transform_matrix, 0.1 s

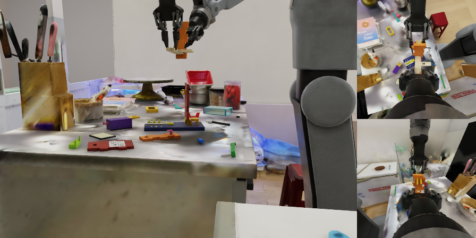R 443 -12 280, 23 82 -52, 96 -26 0, 37. L 459 61 274, -6 -20 -98, -96 26 1, 28. Camera 256 1110 236, 17 -97 -18, -99 -17 0
right matrix: 0.140 0.964 0.225 0.443 0.504 -0.265 0.822 -0.012 0.852 -0.002 -0.523 0.280; gripper: 0.037
left matrix: -0.256 -0.965 -0.064 0.459 -0.944 0.264 -0.199 0.061 0.209 0.009 -0.978 0.274; gripper: 0.028

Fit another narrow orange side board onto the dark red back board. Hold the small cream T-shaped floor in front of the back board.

right matrix: 0.139 0.964 0.225 0.444 0.504 -0.264 0.822 -0.012 0.852 -0.001 -0.523 0.280; gripper: 0.000
left matrix: -0.255 -0.965 -0.066 0.458 -0.944 0.263 -0.199 0.059 0.209 0.011 -0.978 0.274; gripper: 0.000
